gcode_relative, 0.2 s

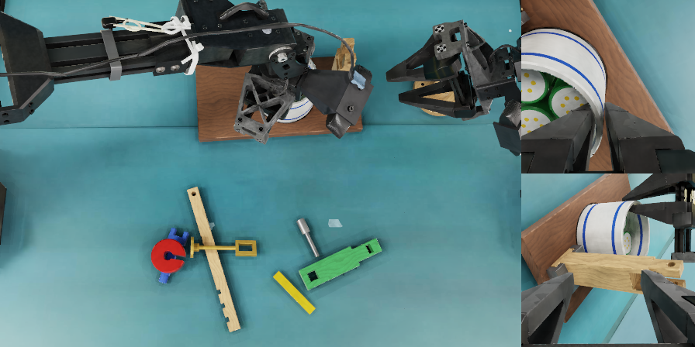R 163 -185 128, -5 88 -48, 23 48 85, 44. L 160 -16 70, 1 -2 -100, -90 44 -2, 5. Camera -157 4 837, 27 0 -96, 0 -100 0

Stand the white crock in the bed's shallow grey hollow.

T1 G91 G1 X0.0 Y0.0 Z0.0 A0.0 B0.0 C0.0 S42.9
T2 G91 G1 X-0.1 Y-0.2 Z1.4 A-0.2 B-0.1 C0.0 S0.0
